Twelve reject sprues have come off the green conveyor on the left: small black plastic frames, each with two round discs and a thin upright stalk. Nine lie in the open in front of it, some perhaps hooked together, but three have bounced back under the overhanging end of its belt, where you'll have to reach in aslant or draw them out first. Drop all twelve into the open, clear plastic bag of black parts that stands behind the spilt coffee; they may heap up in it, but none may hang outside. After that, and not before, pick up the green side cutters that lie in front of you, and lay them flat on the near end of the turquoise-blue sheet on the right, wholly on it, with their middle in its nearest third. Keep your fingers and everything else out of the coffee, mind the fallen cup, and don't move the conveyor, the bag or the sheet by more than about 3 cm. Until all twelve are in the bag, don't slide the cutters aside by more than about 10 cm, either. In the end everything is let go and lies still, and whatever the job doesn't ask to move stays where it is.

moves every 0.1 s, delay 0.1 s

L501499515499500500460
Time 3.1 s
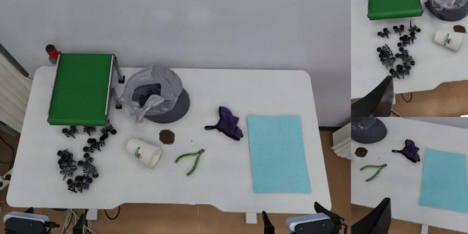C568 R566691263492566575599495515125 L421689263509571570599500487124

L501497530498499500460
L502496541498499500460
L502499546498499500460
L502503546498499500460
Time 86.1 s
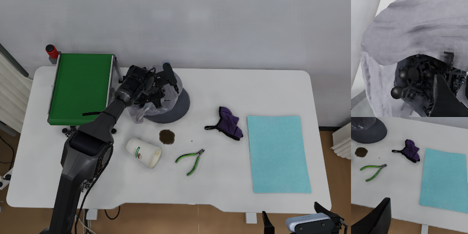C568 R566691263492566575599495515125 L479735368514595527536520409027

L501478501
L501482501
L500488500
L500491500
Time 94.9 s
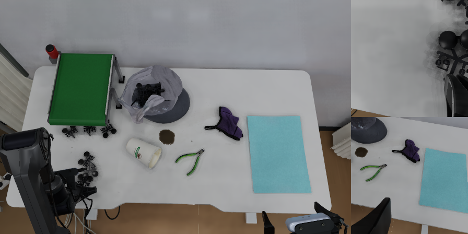C568 R566691263492566575599495515125 L407770290492594534598502518004

L502446491497500499497
L502462487496500499497
L503484485494500499497
L502497488496499499497
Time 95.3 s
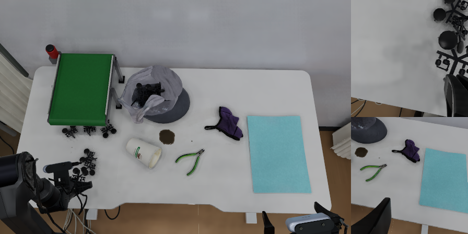C568 R566691263492566575599495515125 L407755292492593535598501517004

L501500491
L500500492
L501500493
L500500494
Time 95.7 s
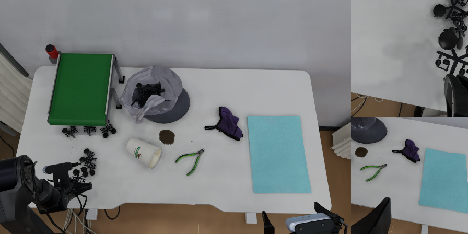C568 R566691263492566575599495515125 L407755291493594533598501517004

L500501496
L500500497
hold
hold
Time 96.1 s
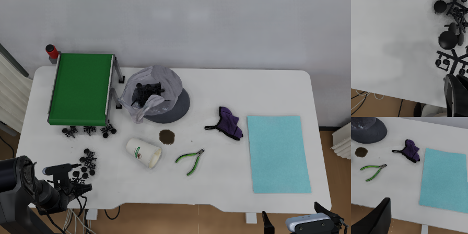C568 R566691263492566575599495515125 L408755289493594532598501518004

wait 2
L507482511501504500497
L513464522501509500497
L521456532500512499497
L525456540500513499497
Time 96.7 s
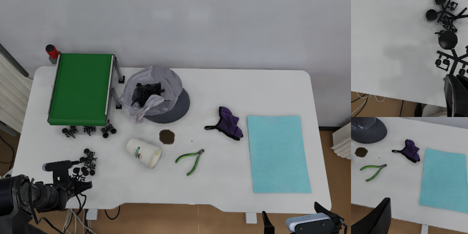C568 R566691263492566575599495515125 L410748292495594533599501512004

L528460546501513499497
L530462548502513499497
L529469545502512499497
L527475542502510499497
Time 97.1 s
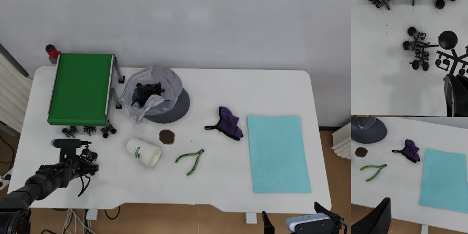C568 R566691263492566575599495515125 L419735306500594534600501497004

L525479539502508499497
L525482538501507499497
L525485538501506499497
L525486538501506499497
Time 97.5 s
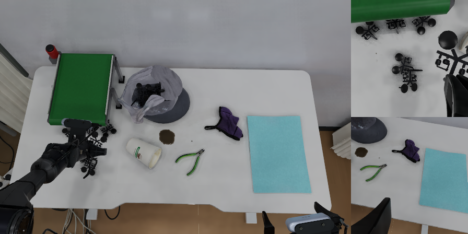C568 R566691263492566575599495515125 L427728318504593535599500488004

L526487539501506499497
L526488540501506499497
L526488539501506499497
L527490539501505499497
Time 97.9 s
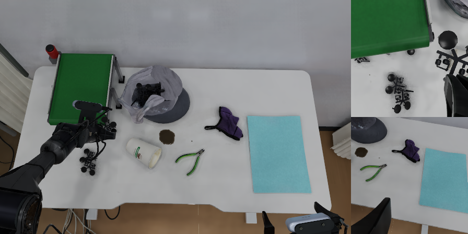C568 R566691263492566575599495515125 L434725330507593536598500482004

L527491540502505499497
L528492540502505499497
L528494540502505499497
L528495540501504499497
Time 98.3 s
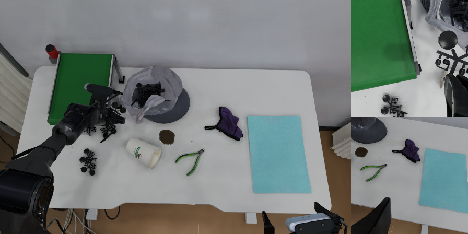C568 R566691263492566575599495515125 L442722343509593536597500477004

L528496539501504499497
L528500539501504499497
L528503539502504498497
L528504539502504498497
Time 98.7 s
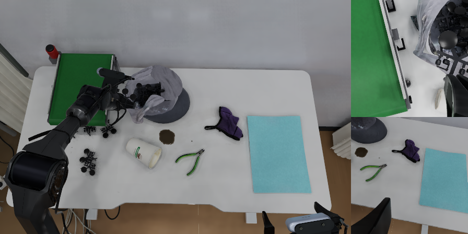C568 R566691263492566575599495515125 L450723355511593536596499473004

L527511536501503499497
L527517534501503499497
L525520529501503499497
L520526522
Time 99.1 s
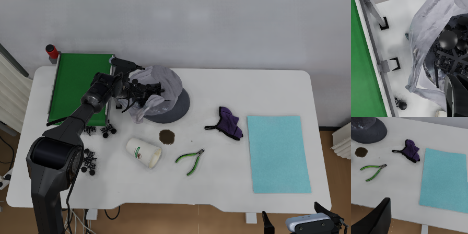C568 R566691263492566575599495515125 L457728367512592536595499470004

L516530517
L512520511
L510514510503501498497
L509510509503501498497
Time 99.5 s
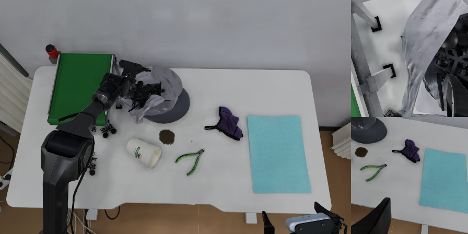C568 R566691263492566575599495515125 L459738370512593534595499469004

L508507507503501498525
L508502507503501498525
L507498507503500498516
L507498506503500498500
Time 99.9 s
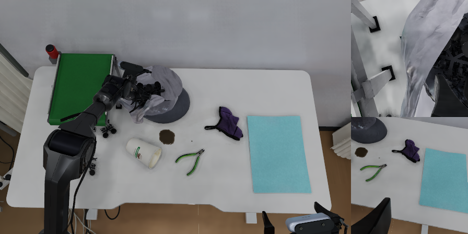C568 R566691263492566575599495515125 L460741370512593535595499469026

L507497506503500498500
L507497506503501498500
L506498504
L506477503
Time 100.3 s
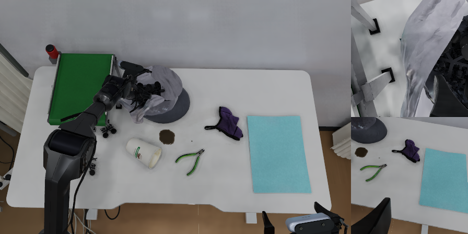C568 R566691263492566575599495515125 L460740371513592536595499469027

L504457502
L502462500
L500474499
L500489498
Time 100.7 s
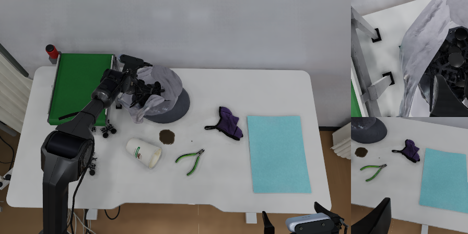C568 R566691263492566575599495515125 L462732373514591538595499468027

L500497496
L500497497
L500497497
L500497498
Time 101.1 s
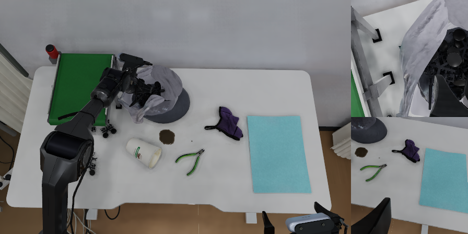C568 R566691263492566575599495515125 L461731372514592537595499468027

L500497499
L500497500
L500498500
hold
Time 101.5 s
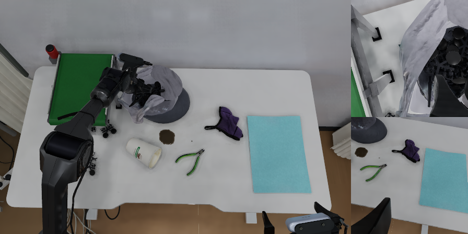C568 R566691263492566575599495515125 L461730372514592537595498468027

hold
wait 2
L493499489497492498500
L486497478494485496500
L480499470492479494500
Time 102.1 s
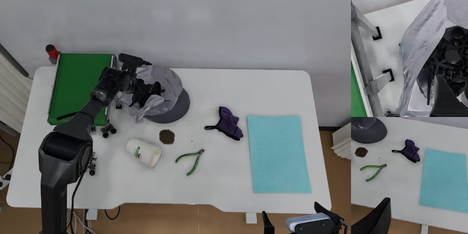C568 R566691263492566575599495515125 L461729370514592536596497471027

L476501468492477494500
L475503469492476494500
L474504471493475495500
L474504472493475495500
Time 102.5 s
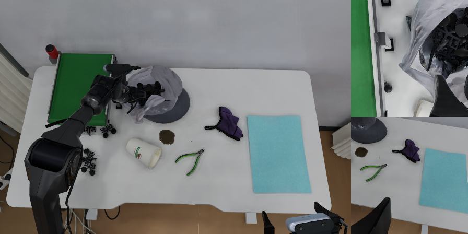C568 R566691263492566575599495515125 L455728359511595530599490495027

L474505472494475495500
L474506472494475495500
L474506472494475496500
L475508472494475496500
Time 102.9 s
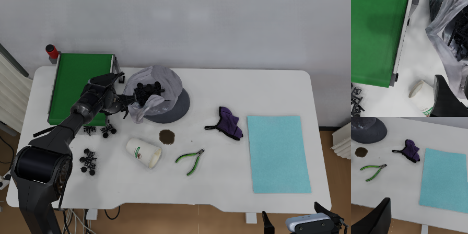C568 R566691263492566575599495515125 L447728349508596525596486523027

L475509472494475496500
L475510473495475497500
L476511473495475497500
L476512473495475497500
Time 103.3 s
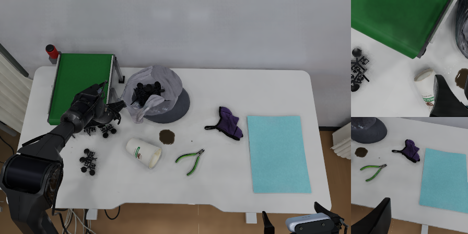C568 R566691263492566575599495515125 L440729340506598520586485549027

L476513474495475497500
L476514474495475497500
L477516474495475498500
L478518475495474498500
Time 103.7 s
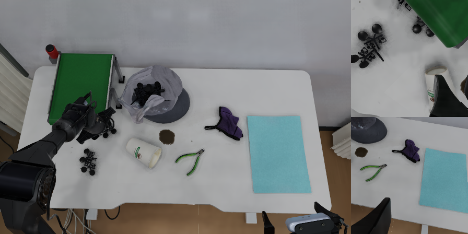C568 R566691263492566575599495515125 L433732331504599516569486571027

L479520476495474498500
L479522477495474498500
L480523477495475498500
L482527479495475499500
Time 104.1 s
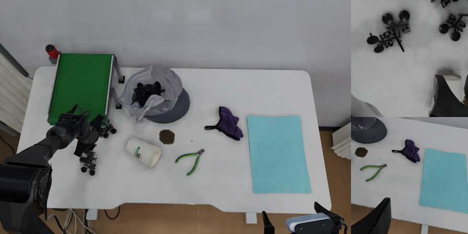C568 R566691263492566575599495515125 L427738324502599511547489588027

L484529481494476499500
L488525485495482499500
L491524488496488500500
L493523491497492500500
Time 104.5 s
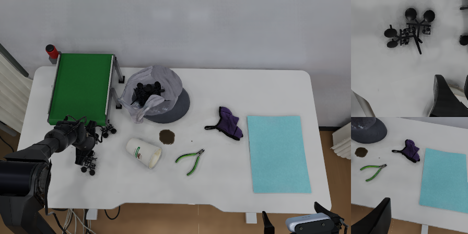C568 R566691263492566575599495515125 L423744320501600508526492596027

L494523492498493500500
L494521492498495500500
L495519492498496500500
L495517492497496500500
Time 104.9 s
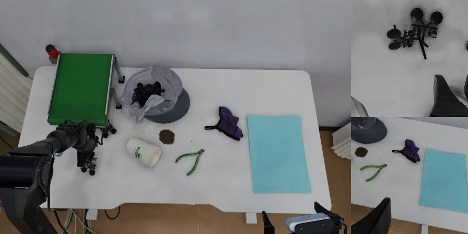C568 R566691263492566575599495515125 L422749319501600507520493598027

L496516491497496500500
L495516491497496500500
L495516491498496500500
L496513492498496500500
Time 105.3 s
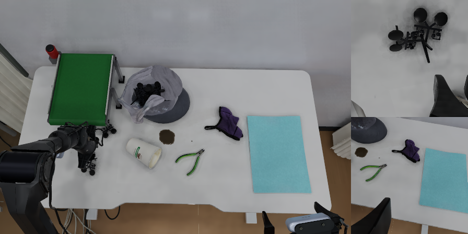C568 R566691263492566575599495515125 L422752319501600507518493598027

L496510492498497500500
L497508492498498500500
L497508492498498500500
L497508492497498500500
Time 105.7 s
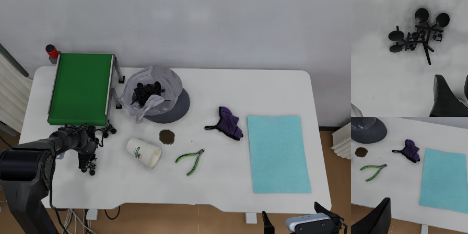C568 R566691263492566575599495515125 L422753319501600507517493598027

L497508492497498501500
L497506494
L498503496
L498502498
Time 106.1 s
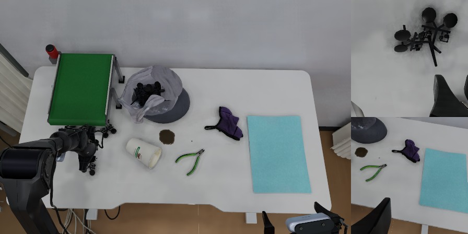C568 R566691263492566575599495515125 L421755317501600505514495599027

hold
hold
hold
hold
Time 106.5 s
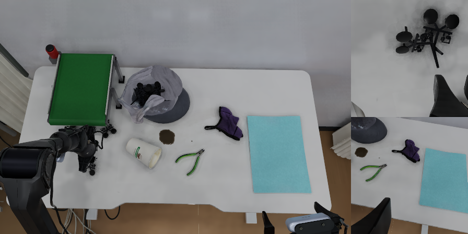C568 R566691263492566575599495515125 L421755317500600505514495599027

hold
L500514499
L499529498501501500500
L499526499
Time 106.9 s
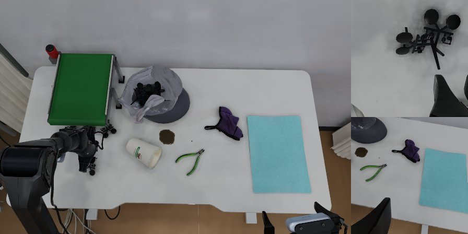C568 R566691263492566575599495515125 L421757316500600505515495599027

L499523501
L499521503
L500518503
L500514505
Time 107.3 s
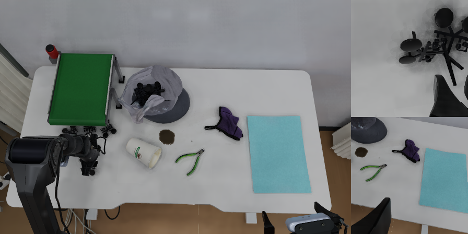C568 R566691263492566575599495515125 L420766315500600504514496599027

L500506507502501499488
L500502508502501499488
L500499508502501500493
L501499507
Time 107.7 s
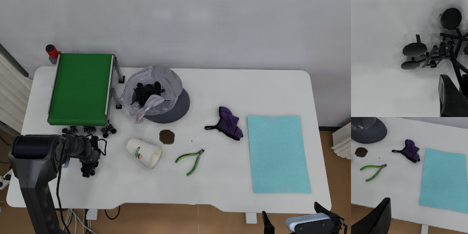C568 R566691263492566575599495515125 L420769314500600504516496599016

L501499507
L501498507
L501498506501500500484
L501499504501500500484
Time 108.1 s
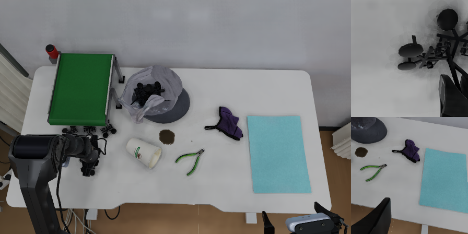C568 R566691263492566575599495515125 L420769316500600505515495599010

hold
hold
hold
L500489499
L500478499
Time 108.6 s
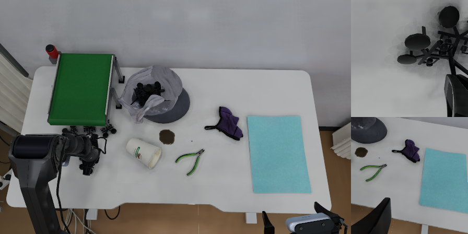C568 R566691263492566575599495515125 L420769316500600506515494599004

L500458499
L500445495
L500460492
L500480490497500500497
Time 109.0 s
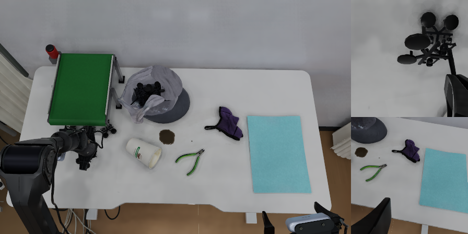C568 R566691263492566575599495515125 L420756319500600509515491598004

L500495490497500500497
L500498492
L500499493
L500499493
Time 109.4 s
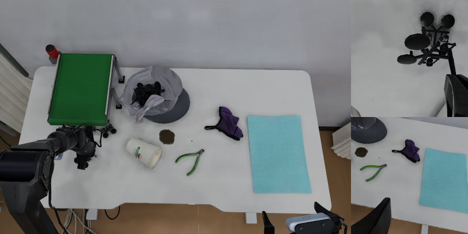C568 R566691263492566575599495515125 L420753318500600508515492599004

L500499494
L500500496
hold
hold
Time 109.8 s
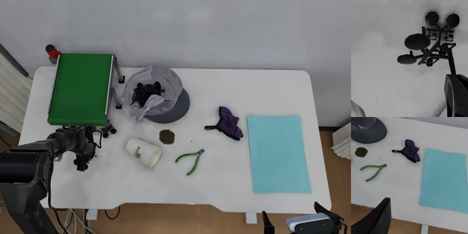C568 R566691263492566575599495515125 L420753317500600506515494599004

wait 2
L507484507502507500497
L515468513505515500497
L523460521507521500497
L528459527509523500497
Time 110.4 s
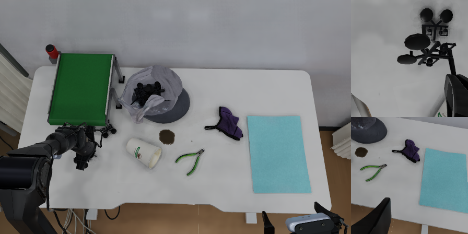C568 R566691263492566575599495515125 L423747318501600508523492597004

L531463530509523501497
L533466531509523501497
L533471531509522501497
L532474531508521501497
